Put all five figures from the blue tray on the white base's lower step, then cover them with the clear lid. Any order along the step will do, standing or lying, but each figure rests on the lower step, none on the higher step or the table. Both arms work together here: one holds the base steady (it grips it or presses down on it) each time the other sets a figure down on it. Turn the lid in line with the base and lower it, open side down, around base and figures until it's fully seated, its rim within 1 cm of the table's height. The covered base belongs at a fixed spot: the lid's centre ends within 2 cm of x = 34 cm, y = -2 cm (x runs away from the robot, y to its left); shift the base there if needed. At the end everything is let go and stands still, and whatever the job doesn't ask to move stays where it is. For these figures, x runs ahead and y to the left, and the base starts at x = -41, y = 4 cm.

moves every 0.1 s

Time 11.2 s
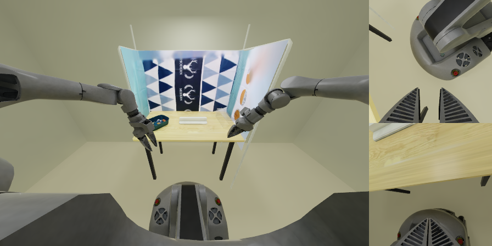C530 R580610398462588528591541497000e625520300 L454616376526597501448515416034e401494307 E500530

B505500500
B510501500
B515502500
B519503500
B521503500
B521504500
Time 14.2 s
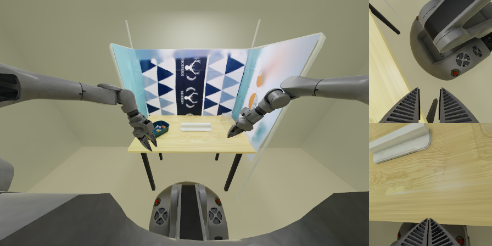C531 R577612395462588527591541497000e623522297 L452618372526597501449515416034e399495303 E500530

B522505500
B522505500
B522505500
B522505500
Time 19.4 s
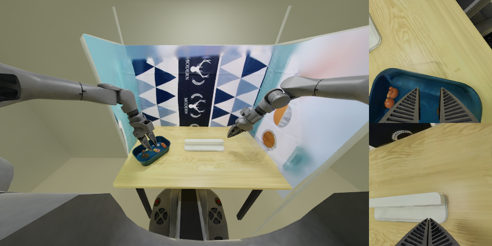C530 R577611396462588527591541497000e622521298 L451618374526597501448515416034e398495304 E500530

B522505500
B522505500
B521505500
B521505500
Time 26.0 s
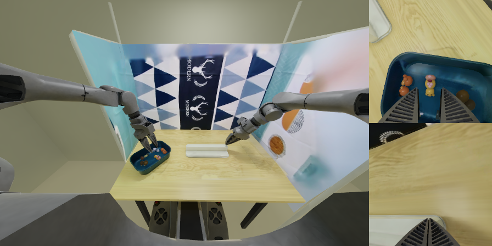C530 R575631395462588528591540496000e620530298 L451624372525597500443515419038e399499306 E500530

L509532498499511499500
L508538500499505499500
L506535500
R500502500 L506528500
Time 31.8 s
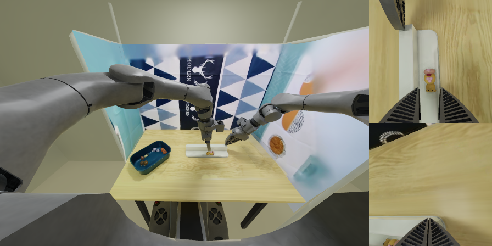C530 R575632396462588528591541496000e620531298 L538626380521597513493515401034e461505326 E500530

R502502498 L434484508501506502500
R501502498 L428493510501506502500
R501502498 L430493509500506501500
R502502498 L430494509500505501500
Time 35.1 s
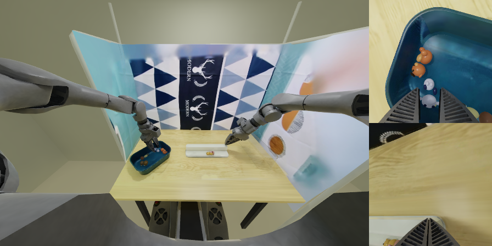C530 R575632396462588528591541496000e620531298 L447640390515598509460514409034e411505317 E500530

R502502498 L504510502
R501502498 L503505502500501499494
R501502498 L502501501500501499494
R502502498 L502500501
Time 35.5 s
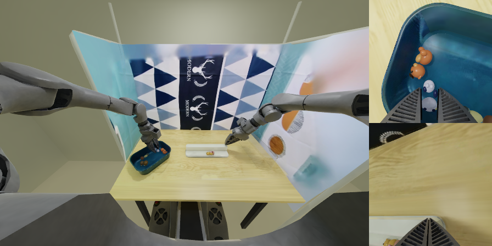C530 R575632396462588528591541496000e620531298 L447642390516598509460514410028e412507318 E500530

R502502498 L502499501
R501502498 L502499501
R501502498 L502499501
R502502498 L502499501500500500494
R502502498 L501499500500500500494
R501502498 L500500500500500500488
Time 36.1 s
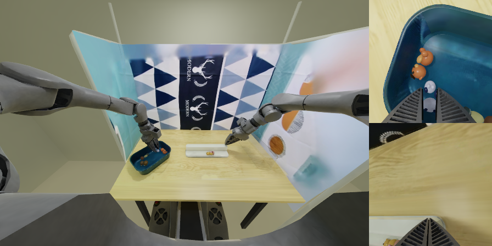C530 R575632396462588528591541496000e620531298 L448642390516598509460515410022e412506318 E500530

R501502498 L500500500500500500488
R502502498 L500489498500500500489
R502502498 L499478497500500500494
R502502498 L497460497500499500494
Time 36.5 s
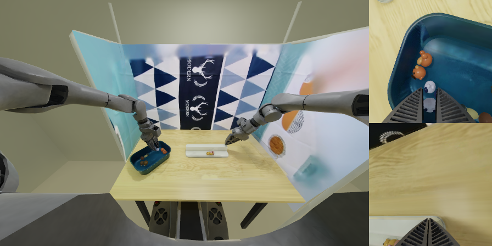C530 R575632396462588528591541496000e620531298 L448634388516598508459514410022e411502316 E500530

R501502498 L496449495500499500494
R501502498 L521456497501497498504
R502502498 L545468497500495496500
R502502498 L561483496500494496500
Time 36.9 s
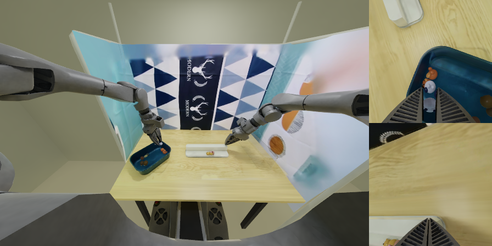C530 R575632396462588528591541496000e620531298 L460621387519598509465515408022e410495313 E500530

R502502498 L565495496500494496500
R501502498 L567501494499494496500
R501502498 L567503493498494496500
R502502498 L567504492498494496500
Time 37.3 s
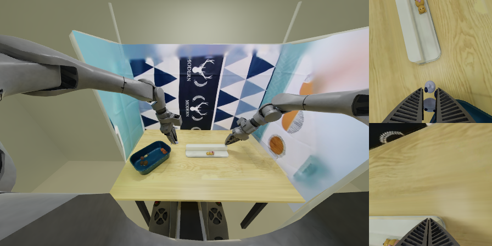C530 R575632396462588528591541496000e620531298 L488619386525596510475517405022e420495319 E500530

R502502498 L566505492498494495500
R502502498 L565505493498494496500
R501502498 L566504493499494496500
R501502498 L567504493499494496500
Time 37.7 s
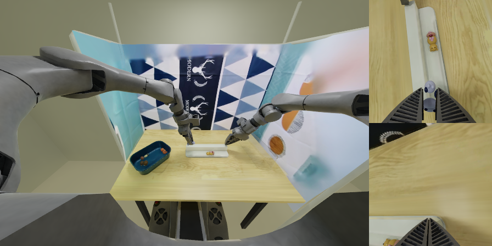C530 R575632396462588528591541496000e620531298 L515619384532594512485517403022e434498324 E500530

R502502498 L566505492498494496500
R502502498 L566505492498494496500
R501502498 L567505492498494496500
R502502498 L567506492498494496500
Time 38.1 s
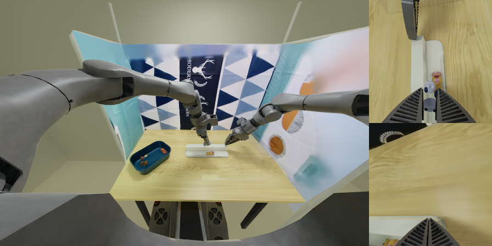C530 R575632396462588528591541496000e620531298 L543619383537592513496516401022e450504327 E500530

R502502498 L568506492498494495500
R501502498 L554521492499495496500
R501502498 L540535492499497498500
R502502498 L521534492
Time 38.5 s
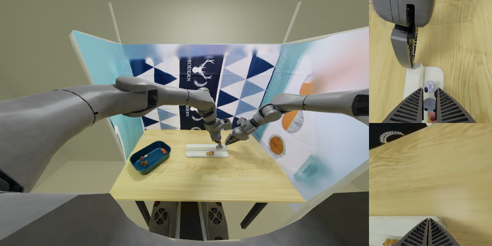C530 R575632396462588528591541496000e620531298 L563629381541590514503515401022e465513326 E500530

R502502498 L509526496
R501502498 L500515499
R502502498 L500506500
R502502498
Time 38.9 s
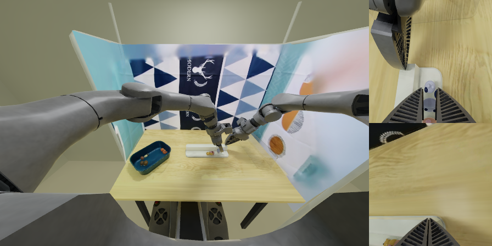C530 R575632396462588528591541496000e620531298 L564632381541590514503514401022e468516326 E500530

R501502498
R502502498
R502502498
R501502498
R502502498
R502502498
R501502498
R502502498
R502502498
R501502498
R502502498 L500506500
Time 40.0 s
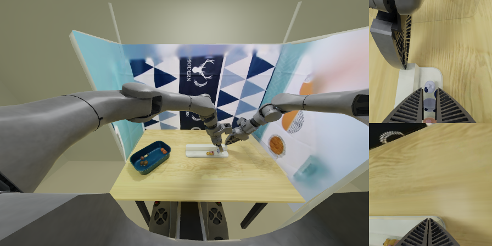C530 R575632396462588528591541496000e620531298 L563633381540590514503515401022e468517326 E500530

R502502498 L499512501
R501502498 L499513501
R501502498 L500511500
R502502498 L501508500
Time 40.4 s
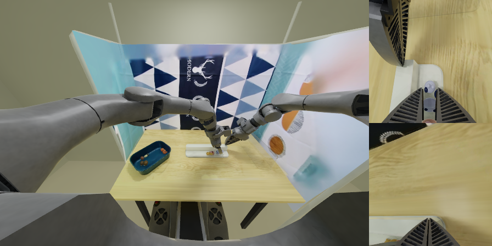C530 R575632396462588528591541496000e620531298 L563638381540590514503515401022e469519326 E500530

R502502498 L501506500
R502502498 L500504500500499500514
R502502498 L498503499500499500507
R501502498 L498502499
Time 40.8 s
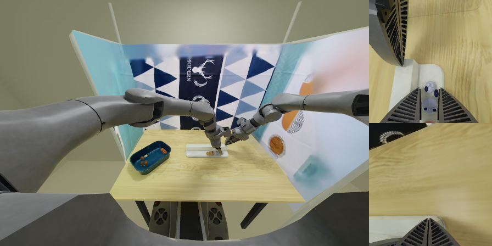C530 R575632396462588528591541496000e620531298 L563638382541590515503515401029e469520326 E500530

R501502498
R502502498
R502502498
R502502498
R501502498 L495488498
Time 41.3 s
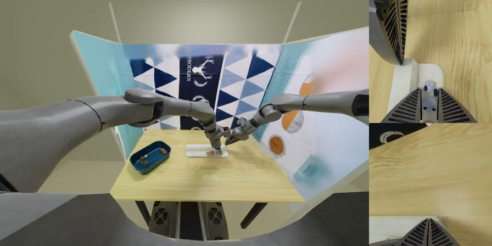C530 R575632396462588528591541496000e620531298 L563638381541590515503515401028e467519326 E500530

R501502498 L491477496
R502502498 L477462501500496499540
R502502498 L466454503500492498540
R501502498 L445469508500488497533
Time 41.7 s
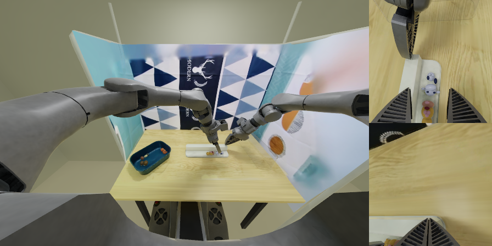C530 R575632396462588528591541496000e620531298 L554624379542589517511513402069e452513328 E500530

R501502498 L431488509499487497516
R502502498 L424499509498486497507
R502502498 L426500508498486497500
R501502498 L426501507498486497500
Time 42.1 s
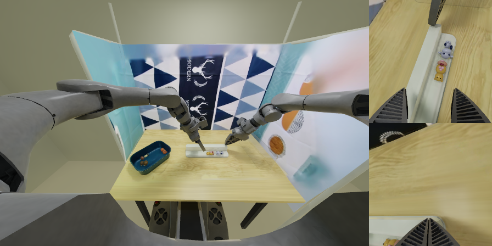C530 R575632396462588528591541496000e620531298 L525623382542588523530510405079e425513324 E500530

R501502498 L426500507499486497500
R502502498 L427499507499485496500
R502502498 L428498508499485496500
R502502498 L428499508499486496500
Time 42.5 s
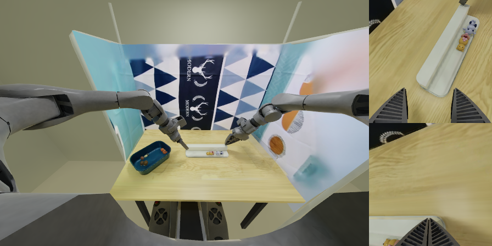C530 R575632396462588528591541496000e620531298 L493622385541586530551506414079e401514310 E500530

R502502498 L428499507499486496500
R501502498 L428503506499486496500
R501502498 L429505507499486496500
R502502498 L445507505499489497500
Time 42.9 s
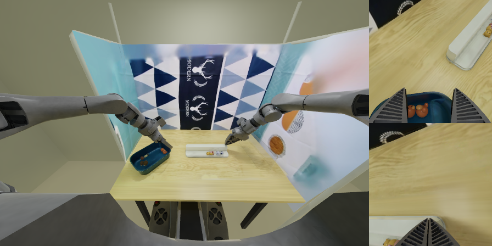C530 R575632396462588528591541496000e620531298 L469624387540585535564502423079e390514299 E500530

R502502498 L460507504499492498500
R502502498 L480504502500496499500
R501502498 L493501502
R502502498
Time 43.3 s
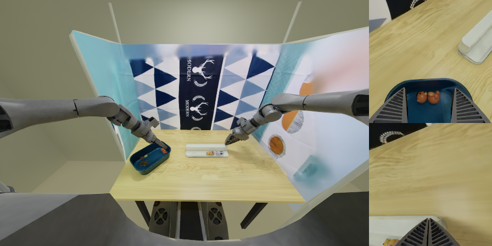C530 R575632396462588528591541496000e620531298 L462625388539584537568501427079e387515295 E500530

R502502498
R501502498
R501502498
R502502498
R502502498
R502502498
R502502498
R501502498
R501502498
R502502498
R502502498 L500511499500502500500
R502502498 L501522498
R502502498 L501526498499501500500
R501502498 L500526499
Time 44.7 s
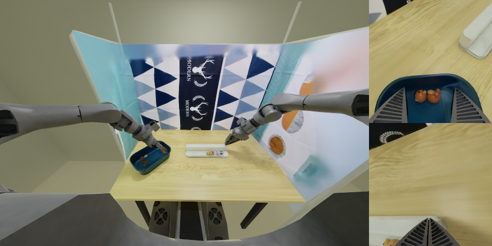C530 R575632396462588528591541496000e620531298 L462633388539584536566501425079e388517296 E500530

R502502498 L500522500
R502502498 L500519499
R502502498 L500514500
R502502498 L500510500
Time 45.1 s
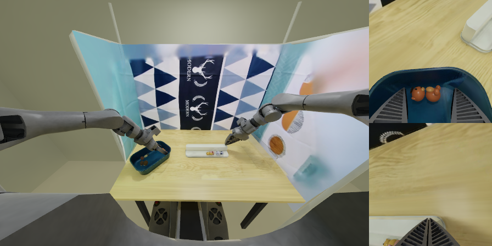C530 R575632396462588528591541496000e620531298 L462639387540584536566501425079e389520298 E500530

R501502498 L499505501500500500494
R502502498 L499502501500500500494
R502502498 L499501500500500500488
R502502498 L500500500500500500488
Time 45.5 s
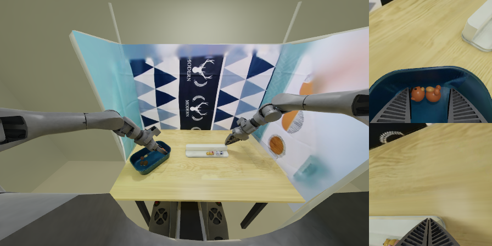C530 R575632396462588528591541496000e620531298 L462640388540584536566501425067e389521298 E500530

R502502498 L500500500500500500488
R501502498 L499500500499500500488
R501502498 L499490500499500500494
R502502498 L499480500500500500494
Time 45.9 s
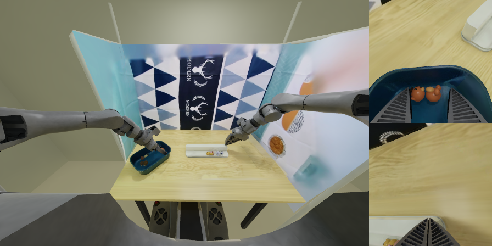C530 R575632396462588528591541496000e620531298 L462639387539585535566500425066e389519298 E500530

R502502498 L501462502501500500494
R502502498 L501450502501500500504
R502502498 L520453502501491500500
R502502498 L538462500500482500500
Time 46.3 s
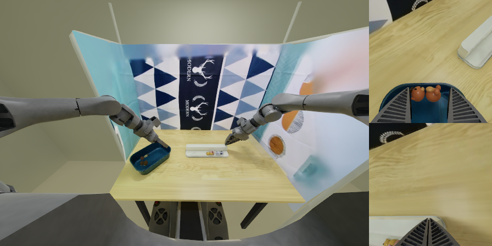C530 R575632396462588528591541496000e620531298 L466622388536584539573500432066e389514297 E500530

R501502498 L555481494500478501500
R502502498 L564492493500474501500
R502502498 L574498491500470500500e547508551
R501502498 L580501488499467500500e569497562
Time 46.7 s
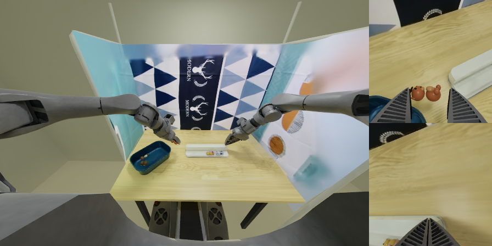C530 R575632396462588528591541496000e620531298 L487619387522584549591500459066e400513309 E500530

R502502498 L581504485498466500500e608459566
R502502498 L580500489500467501500e642435553
R502502498 L559508501503473503500e634450535
R502502498 L541522507505478504500e614480520
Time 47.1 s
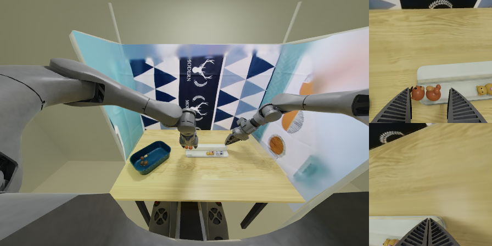C530 R575632396462588528591541496000e620531298 L510627382504586550600499494066e434504325 E500530

R502502498 L525521508505489503500e572498507
R502502498 L514517502503499501500
R502502498 L504509501
R502502498 L502503500e506498499
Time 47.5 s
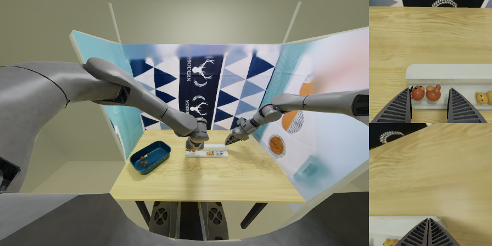C530 R575632396462588528591541496000e620531298 L514633383500585553600501499066e450504327 E500530

R502502498 Le504496499
R502502498 L501497502
R502502498 L501498502
R502502498 L501498502
R502502498 L500499502
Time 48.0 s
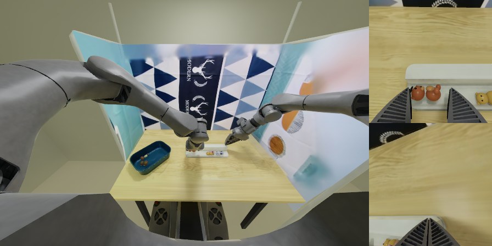C530 R575632396462588528591541496000e620531298 L514633383500585553600501499065e451504327 E500530

R502502498 L501499501
R502502498
R502502498
R501502498
R502502498
R502502498
R501502498 L500505500
R502502498 L500511499
R502502498 L499514498500501500500
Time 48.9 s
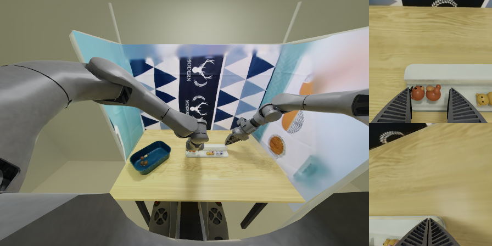C530 R575632396462588528591541496000e620531298 L515635383500584554600501499065e453504327 E500530

R502502498 L499513498e514494498
R502502498 L499510499e517490496
R502502498 L502501503501502500500
R502502498 L500501502500501500514
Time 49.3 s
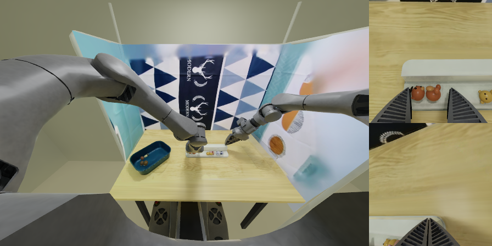C530 R575632396462588528591541496000e620531298 L515638383501585553600500498067e456503326 E500530

R501502498 L498501500500500500506
R501502498 Le505496499
R502502498 Le505496498
R502502498 L500489493
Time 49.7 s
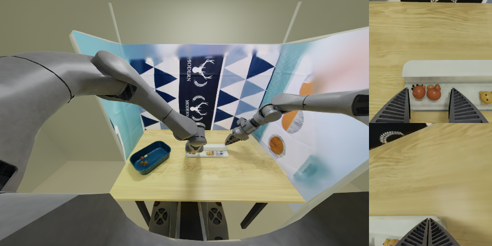C530 R575632396462588528591541496000e620531298 L514637383501585553600500498071e457500326 E500530

R502502498 L499480485
R502502498 L494468487499509504500
R502502498 L487463490497518507500
R501502498 L473471497496527510500
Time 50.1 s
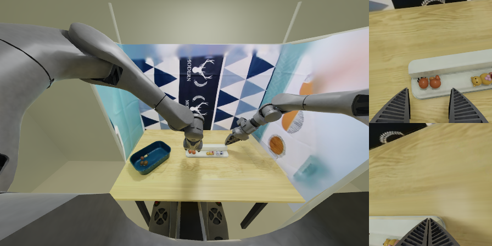C530 R575632396462588528591541496000e620531298 L511626377505587550598507479071e451489322 E500530

R501502498 L461482501496532512500
R502502498 L453490501496533513500
R502502498 L451493501495532513500
R502502498 L450495501495532513500
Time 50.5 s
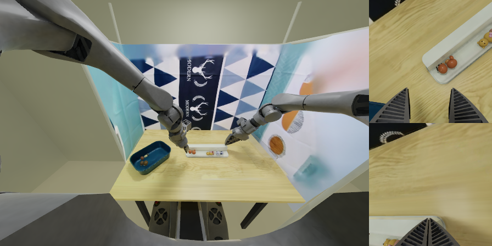C530 R575632396462588528591541496000e620531298 L494624377512591540573519435071e442477316 E500530

R502502498 L449496501496532512500
R501502498 L449497500495531512500
R501502498 L450497500495531513500e495489491
R502502498 L450497501495531513500
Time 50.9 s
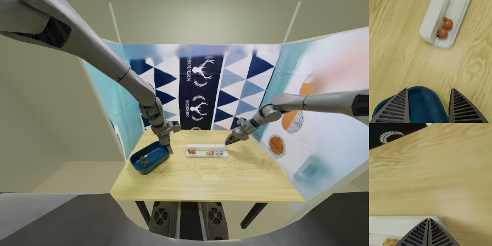C530 R575632396462588528591541496000e620531298 L474624376511596527529523407071e438472312 E500530

R502502498 L451497500495532512500
R502502498 L454497500495532512500
R502502498 L456497499495532512500
R502502498 L455498499495532511500e481505499
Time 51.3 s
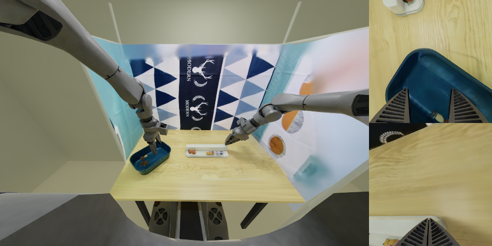C530 R575632396462588528591541496000e620531298 L453623376503598517478517404071e437471311 E500530

R502502498 L455499499495532511500e475508500
R502502498 L456505497494530511500
R502502498 L456509495494530511500
R502502498 L468509495495523508500e484512504
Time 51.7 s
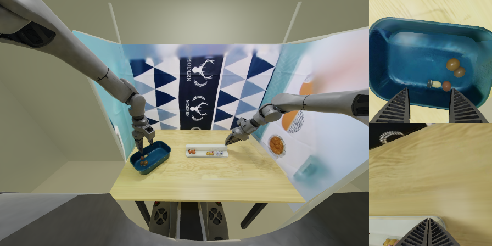C530 R575632396462588528591541496000e620531298 L436624376493599512437505423071e431474312 E500530

R502502498 L479507495496515506500e479512502
R502502498 L489506495498506502500
R502502498 L496504496
R502502498 L499502497
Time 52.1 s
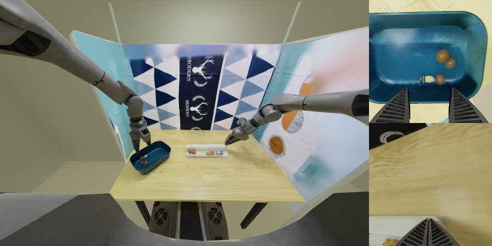C530 R575632396462588528591541496000e620531298 L432626376491599511430501429071e426477312 E500530

R502502498 L499501497
R502502498 L499501498
R502502498 L499501498
R502502498 L499501498
R502502498 L498500498
R502502498 L498500498
R502502498
R502502498
R502502498
R502502498
R502502498
R502502498 L501511499
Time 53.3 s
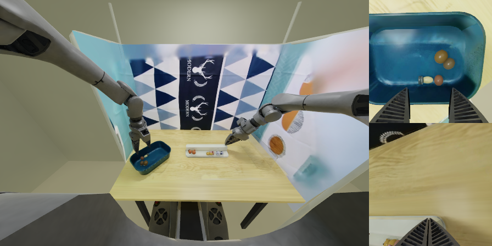C530 R575632396462588528591541496000e620531298 L432627375491599510429501429071e425479313 E500530

R502502498 L502522497
R502502498 L501529497e488522509
R502502498 L501529498e484525508
R502502498 L499527496
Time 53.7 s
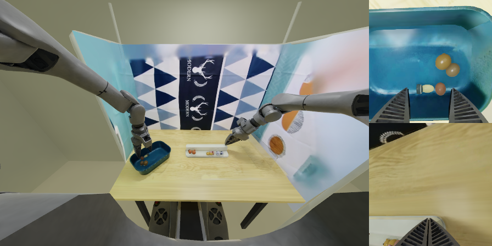C530 R575632396462588528591541496000e620531298 L432636374491599510429501430071e423484315 E500530

R502502498 L499522498
R502502498 L500515502
R502502498 L500511502e490514502
R502502498 L501506502500500500494e489510500
